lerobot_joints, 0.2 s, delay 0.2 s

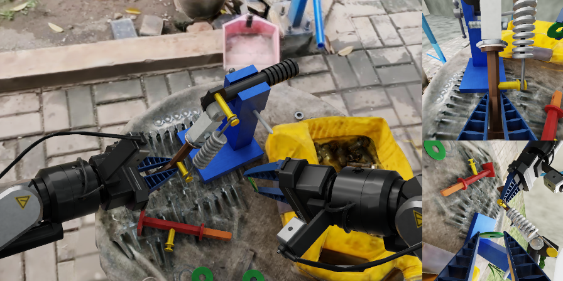R joints -31 -68 21 -112 84 -52 -31, 430 -115 141, 35 71 -61, 28 54 79, 37. L joints -38 52 -44 -95 -72 -21 -35, 481 31 72, 49 -81 -34, -85 -52 1, 16. Camera 94 1 849, 50 -5 -87, 3 -100 7
{"right_j1.pos": -31.3, "right_j2.pos": -67.8, "right_j3.pos": 20.6, "right_j4.pos": -112.2, "right_j5.pos": 83.9, "right_j6.pos": -51.8, "right_j7.pos": -31.2, "right_grip.pos": 37, "left_j1.pos": -37.9, "left_j2.pos": 51.7, "left_j3.pos": -44.0, "left_j4.pos": -95.4, "left_j5.pos": -71.6, "left_j6.pos": -21.0, "left_j7.pos": -35.4, "left_grip.pos": 16}

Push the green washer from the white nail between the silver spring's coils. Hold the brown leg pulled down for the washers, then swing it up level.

{"right_j1.pos": -31.0, "right_j2.pos": -57.9, "right_j3.pos": 20.0, "right_j4.pos": -107.7, "right_j5.pos": 84.6, "right_j6.pos": -55.3, "right_j7.pos": -79.3, "right_grip.pos": 25, "left_j1.pos": -37.8, "left_j2.pos": 51.4, "left_j3.pos": -43.6, "left_j4.pos": -95.1, "left_j5.pos": -71.3, "left_j6.pos": -21.5, "left_j7.pos": -34.9, "left_grip.pos": 0}
